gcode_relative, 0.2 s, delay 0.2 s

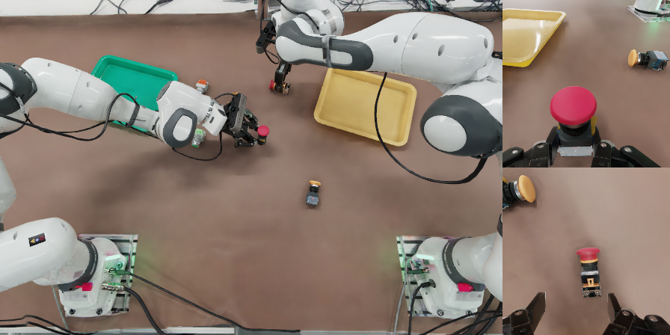R 608 -71 100, -5 4 -100, 91 -40 -6, 69. L 400 13 52, -13 -78 -61, -99 16 0, 37. Camera -12 32 936, 33 2 -95, 0 -100 -2

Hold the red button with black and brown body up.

T1 G91 G1 X-0.2 Y-0.4 Z-4.7 A0.0 B0.0 C0.0 S68.1
T2 G91 G1 X-0.3 Y-0.2 Z-0.1 A0.1 B-0.1 C0.0 S0.0
